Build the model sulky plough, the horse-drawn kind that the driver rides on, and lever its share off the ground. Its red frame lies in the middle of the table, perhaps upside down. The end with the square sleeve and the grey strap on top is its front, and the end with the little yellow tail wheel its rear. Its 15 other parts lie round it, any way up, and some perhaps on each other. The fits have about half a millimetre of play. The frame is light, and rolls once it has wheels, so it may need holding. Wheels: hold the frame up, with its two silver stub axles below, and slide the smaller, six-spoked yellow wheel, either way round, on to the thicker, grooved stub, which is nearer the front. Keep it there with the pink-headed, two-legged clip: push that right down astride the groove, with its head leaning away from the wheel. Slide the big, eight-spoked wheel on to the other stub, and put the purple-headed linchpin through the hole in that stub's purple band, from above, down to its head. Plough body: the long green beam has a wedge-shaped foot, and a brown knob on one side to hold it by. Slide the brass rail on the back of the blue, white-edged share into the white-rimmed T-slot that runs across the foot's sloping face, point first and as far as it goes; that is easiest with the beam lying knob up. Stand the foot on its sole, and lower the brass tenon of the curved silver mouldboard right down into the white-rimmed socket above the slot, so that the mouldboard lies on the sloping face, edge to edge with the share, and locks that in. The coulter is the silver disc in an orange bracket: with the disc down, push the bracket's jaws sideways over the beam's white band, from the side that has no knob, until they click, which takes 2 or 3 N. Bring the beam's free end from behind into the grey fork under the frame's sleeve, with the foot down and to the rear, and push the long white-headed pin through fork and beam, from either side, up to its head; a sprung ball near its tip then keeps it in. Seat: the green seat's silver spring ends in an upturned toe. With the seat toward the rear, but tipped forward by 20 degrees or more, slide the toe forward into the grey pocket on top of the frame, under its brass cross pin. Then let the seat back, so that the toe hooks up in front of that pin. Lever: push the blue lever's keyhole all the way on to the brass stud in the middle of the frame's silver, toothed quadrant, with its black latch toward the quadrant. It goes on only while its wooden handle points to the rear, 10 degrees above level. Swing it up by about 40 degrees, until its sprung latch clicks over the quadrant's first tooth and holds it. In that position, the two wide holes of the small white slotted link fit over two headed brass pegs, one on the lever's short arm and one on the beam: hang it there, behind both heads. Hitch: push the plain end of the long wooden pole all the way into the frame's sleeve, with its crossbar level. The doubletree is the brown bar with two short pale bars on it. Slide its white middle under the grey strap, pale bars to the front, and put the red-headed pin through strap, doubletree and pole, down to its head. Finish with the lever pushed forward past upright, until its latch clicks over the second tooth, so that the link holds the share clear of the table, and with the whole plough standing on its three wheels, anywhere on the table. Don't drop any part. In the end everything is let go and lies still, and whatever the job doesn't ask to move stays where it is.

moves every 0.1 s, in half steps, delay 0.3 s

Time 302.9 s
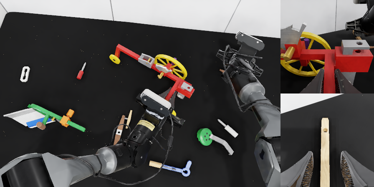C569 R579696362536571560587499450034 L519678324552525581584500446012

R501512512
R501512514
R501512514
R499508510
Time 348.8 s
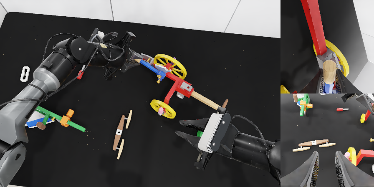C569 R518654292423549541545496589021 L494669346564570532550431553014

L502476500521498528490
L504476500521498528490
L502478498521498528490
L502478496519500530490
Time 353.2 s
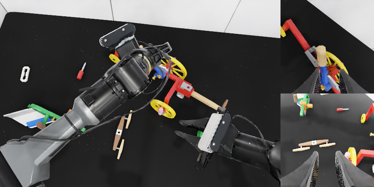C569 R518654292423549541545496589021 L500650338517575564585456529023

L500502496
hold
hold
hold
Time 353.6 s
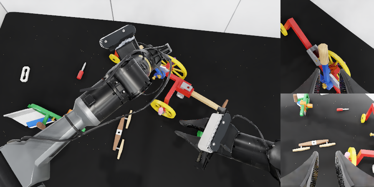C569 R518654292423549541545496589021 L499650337516576563586458529023

hold
R524518500489502491518
R548538498478504482518
R550538497478504482508
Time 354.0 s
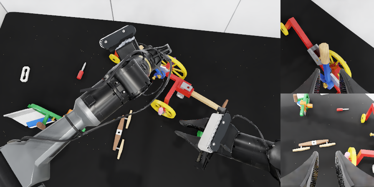C569 R518654292423549541545496589021 L499651337515576563586458530023

R554542497476504478500
R560548498474506476500
R552542501476506480500
R558546501474506480500
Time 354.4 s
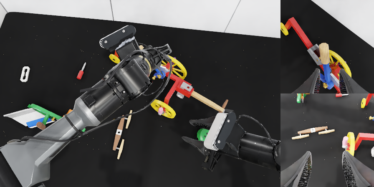C569 R525659291428559537547501589038 L499651337515576563586458530023

R562550500472506479500
R554542501476504480500
R558544499476504478500
R564548498474506476500
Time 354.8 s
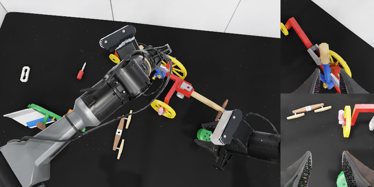C569 R534666290437571531550507586038 L499651337515576563586458530023

R556542501476506480500
R558544501474506480500
R556542501476506480500
R556540499476506480500
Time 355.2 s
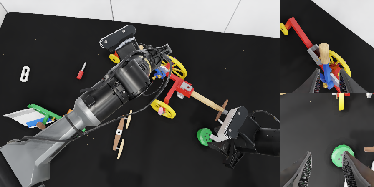C569 R544673289447582522553512584038 L499651337515576563586458530023

R538528500485504485500
R532522501487502489500
R528522501487502489500
R528522501487502489500
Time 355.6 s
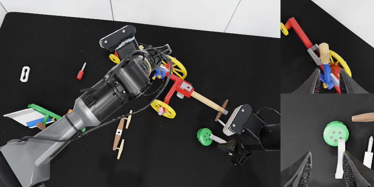C569 R552680288456589513557517580038 L499651337515576563586458530023

R526520502489502491500
R522516504491502493500
R520514504491502493500
R520514502491502493500
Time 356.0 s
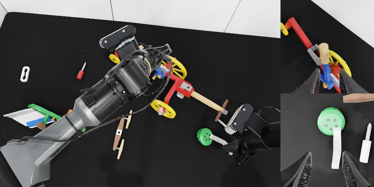C569 R556683288462592507559518579038 L499651337516576563586458530023

R520514502491502493500
R518514502493502495500
R512510503496502496500
R506506503
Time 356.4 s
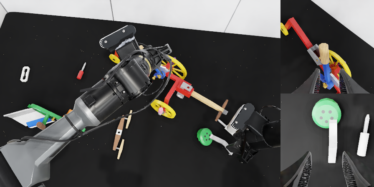C569 R559684288465593504560519577038 L499650337516576563586458530023

R505504506
R505504506
R505504506
R505504506
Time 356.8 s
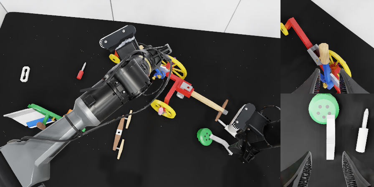C569 R561686288466594502561520576038 L499650337516576563586458530023

R502502504
hold
hold
hold
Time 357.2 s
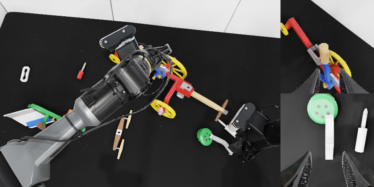C569 R561686288467594502561520576038 L499650337516576563586458530023

hold
R496520500
R492534501
R490542501
R490532501
R488528499
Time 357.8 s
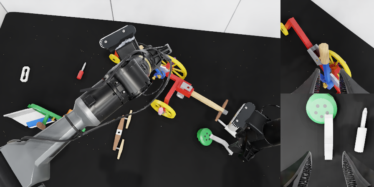C569 R561686288467594501562520576038 L499650337516576563586458530023

R486526499
R486526499
R486524499
R486522499
